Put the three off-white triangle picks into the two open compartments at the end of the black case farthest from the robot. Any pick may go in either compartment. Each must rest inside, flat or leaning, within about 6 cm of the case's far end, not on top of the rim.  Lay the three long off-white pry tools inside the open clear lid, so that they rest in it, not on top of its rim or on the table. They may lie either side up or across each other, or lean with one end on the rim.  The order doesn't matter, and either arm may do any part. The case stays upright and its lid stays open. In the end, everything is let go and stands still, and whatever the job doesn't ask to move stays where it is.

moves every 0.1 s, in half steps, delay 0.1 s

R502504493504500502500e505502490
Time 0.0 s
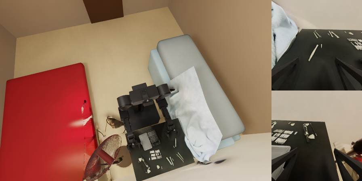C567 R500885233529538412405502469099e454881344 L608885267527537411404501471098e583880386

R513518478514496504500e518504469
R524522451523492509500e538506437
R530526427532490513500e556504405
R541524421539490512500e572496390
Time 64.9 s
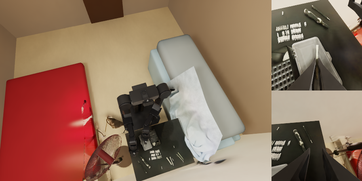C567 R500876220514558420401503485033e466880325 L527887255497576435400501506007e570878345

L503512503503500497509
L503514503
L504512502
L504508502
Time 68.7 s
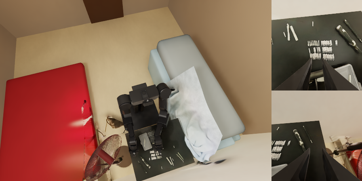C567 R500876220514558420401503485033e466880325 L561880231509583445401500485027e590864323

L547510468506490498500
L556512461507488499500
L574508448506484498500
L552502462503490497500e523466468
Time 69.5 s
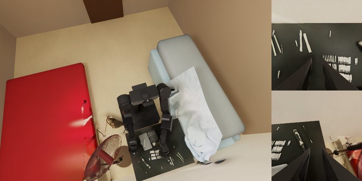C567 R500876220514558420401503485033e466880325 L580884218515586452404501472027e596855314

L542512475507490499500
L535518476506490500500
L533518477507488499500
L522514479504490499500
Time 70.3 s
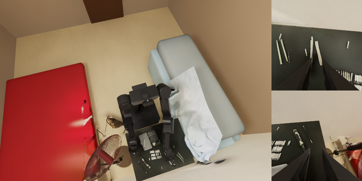C567 R500876220514558420401503485033e466880325 L592890213521588458407504462027e596849308

L492514494e498488488
L500510494
L502508493503498497500
L500502494
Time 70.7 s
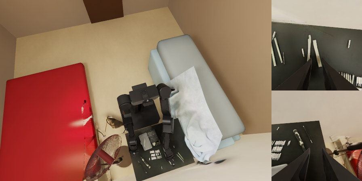C567 R500876220514558420401503485033e466880325 L591893213519589458407502463027e596849308

L499498493
L494492490
L495492491
L494490490
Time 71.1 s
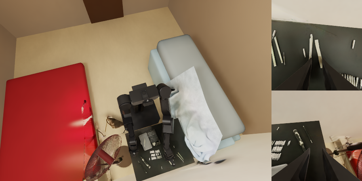C567 R500876220514558420401503485033e466880325 L592895213520589459408503462027e596848308

L492490491
L494492492
L495498497
hold
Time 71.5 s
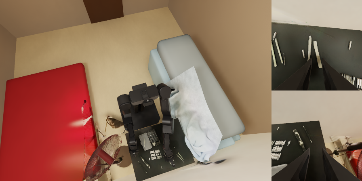C567 R500876220514558420401503485033e466880325 L591893212520589459408503462027e595848307

hold
hold
hold
L505502490
L507506481
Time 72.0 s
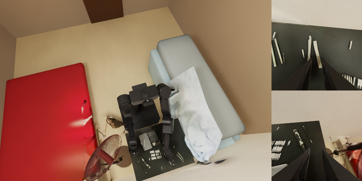C567 R500876220514558420401503485033e466880325 L591894212520589459408504462027e595847306

L508508485
L506510492
L504516499
L504518502
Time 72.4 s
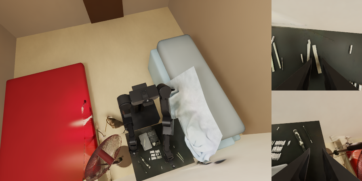C567 R500876220514558420401503485033e466880325 L592895209521589459408504462027e594845304

L501512502
L500510500
L501512502
L501516504
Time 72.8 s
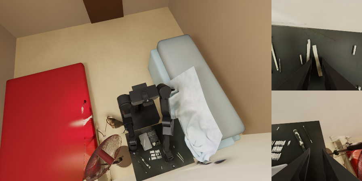C567 R500876220514558420401503485033e466880325 L592896209521588458408504462027e594845304

L501516504501500502495
L501516507503500503495
L502514509503498503495
L505512509503498500495
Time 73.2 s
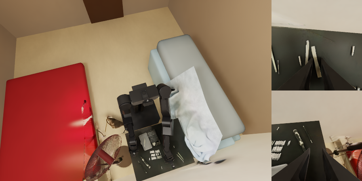C567 R500876220514558420401503485033e466880325 L592896208521588457407504463023e593845303

L504512507503498500495
L505510506503498500495
L506510508503498500495
L506510508503498500495
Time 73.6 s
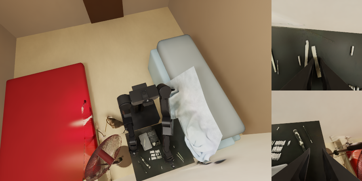C567 R500876220514558420401503485033e466880325 L592897208520588457407503463016e593845303

L504510507503500500495
L502510506503500500495
L501510507501500502495
L501510507501500502495
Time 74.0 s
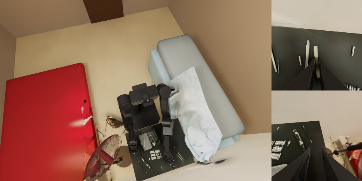C567 R500876220514558420401503485033e466880325 L592897208521588457407503462010e593844303

L500510506501500502495
L498510507500500500495
L500510506502500499507
L498510507e506498500
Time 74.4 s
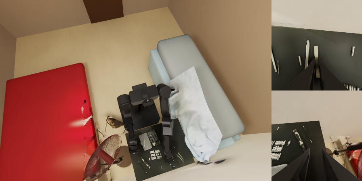C567 R500876220514558420401503485033e466880325 L592897208520588457407503462010e593844303

L497500505
L500488506
L498468504
L502448499
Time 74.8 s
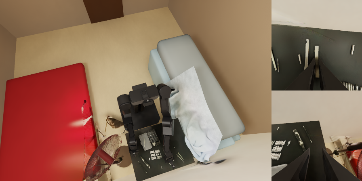C567 R500876220514558420401503485033e466880325 L591897209520590460408503462009e594844303

L504430492493502498500
L503410482490502498500
L499422477489504496500
L498442476489504496500
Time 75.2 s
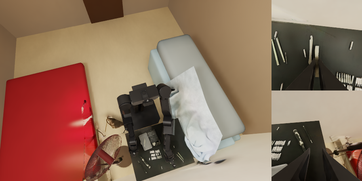C567 R500876220514558420401503485033e466880325 L592892212519591463408504461009e597844304

L502454477490502498500
L503458479490502498500
L503458479490502498500
L503458479490502498500
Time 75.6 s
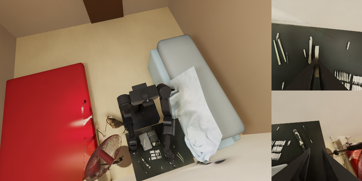C567 R500876220514558420401503485033e466880325 L591890211519591463408503462009e597844304

L501466483493502498500
L501480492
L500496497
hold
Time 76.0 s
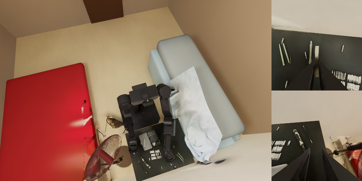C567 R500876220514558420401503485033e466880325 L592885209519589459407503462009e598843304

hold
L479500518499504498500
L456498535497506500500
L434502545496510501500
L426510552497512500500
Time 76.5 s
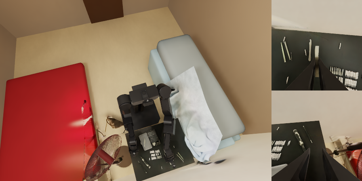C567 R500876220514558420401503485033e466880325 L590883211520588458407503463009e598844305

L429502549496512501500
L451498531496508501500
L453500532496508501500
L445500541497508500500
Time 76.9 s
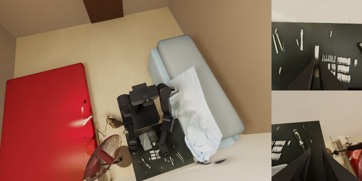C567 R500876220514558420401503485033e466880325 L577883220518587454405503469009e597852311

L430504551497512503500e499524524
L447508537500510503500e502514514
L454502536498508501500
L448500541497506500500
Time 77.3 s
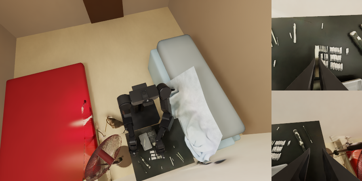C567 R500876220514558420401503485033e466880325 L568883227516586452404503474009e596855314

L430506554497512503500
L444510539500510503500
L447502537498508501500e495506507
L441498539496508501500e494504502
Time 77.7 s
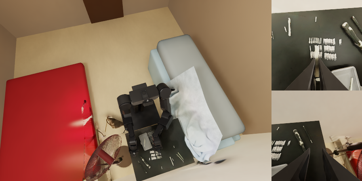C567 R500876220514558420401503485033e466880325 L559883234514586450403503477009e595858317

L428494548496514501500
L453496534498508501500
L448506538500508503500
L441502542498508501500
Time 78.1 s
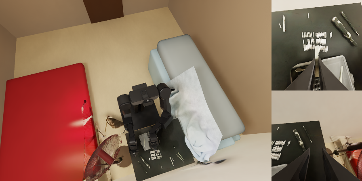C567 R500876220514558420401503485033e466880325 L550882241513584447402504482009e594859317

L425502553500510503500e476510502
L436502539498510504500e481504496
L440506535496512501500
L440512540496512501500
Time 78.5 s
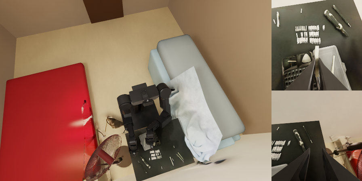C567 R500876220514558420401503485033e466880325 L541882248511583446401504487009e591860318

L440518540500512503500
L457532526501508504500
L482538507
L491536508e498508510
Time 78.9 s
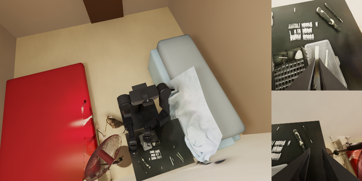C567 R500876220514558420401503485033e466880325 L535884252508581442400504492009e589863320

L493526511e500502503
L497510503502502499514
L497504497500502500513
L500502497500500500509
